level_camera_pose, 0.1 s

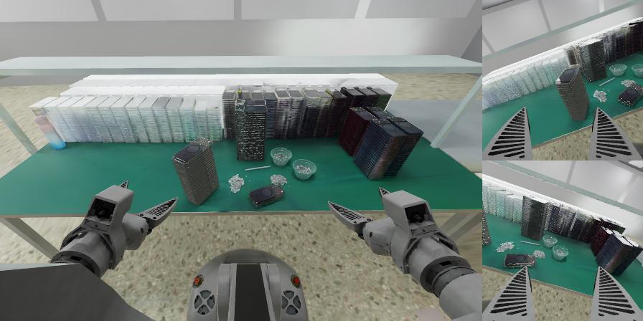R 298 396 331, 3 40 92, 95 -30 10, 119. L -234 382 337, 0 38 93, 94 32 -13, 119. Base. Camera 688, 0 63 78, 100 0 0
R574599333503540592595470510119 L441595334500538593594532487119 B500500500

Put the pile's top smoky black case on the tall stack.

B507494500
